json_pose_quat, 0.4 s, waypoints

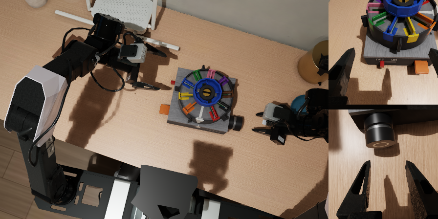R 309 -219 73, 6 68 -74, 99 -11 -2, 42. L 373 96 160, 5 -91 -41, -100 -4 -2, 94. Camera 99 21 929, 22 5 -98, 21 -98 0
{"right": {"position": [0.309, -0.219, 0.073], "rotation": [0.251, -0.696, -0.619, -0.263], "gripper": 0.042}, "left": {"position": [0.373, 0.096, 0.160], "rotation": [0.370, 0.601, -0.586, 0.400], "gripper": 0.094}}

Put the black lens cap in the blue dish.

{"right": {"position": [0.307, -0.203, 0.065], "rotation": [0.268, -0.661, -0.647, -0.271]}}
